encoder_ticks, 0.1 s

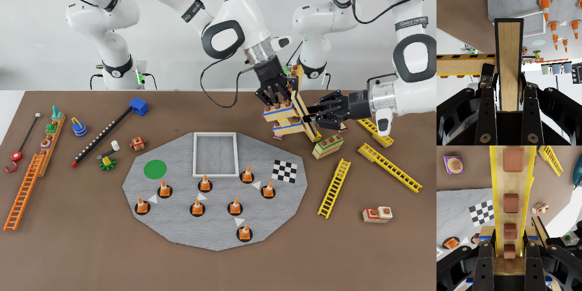R joints 14 17 41 -113 -54 162 -59, 421 201 203, 46 48 -75, 23 75 62, 33. L joints 5 2 -2 -119 -52 90 -50, 474 246 240, -24 -81 -54, 95 -31 4, 31. Camera 1055 -45 890, -59 4 -81, 3 100 3
2206,2245,2515,765,1430,3893,1377,33,2103,2065,2021,696,1459,3071,1481,31

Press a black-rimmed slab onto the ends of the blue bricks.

2206,2255,2531,793,1452,3867,1353,0,2088,2061,2008,682,1477,3092,1460,0
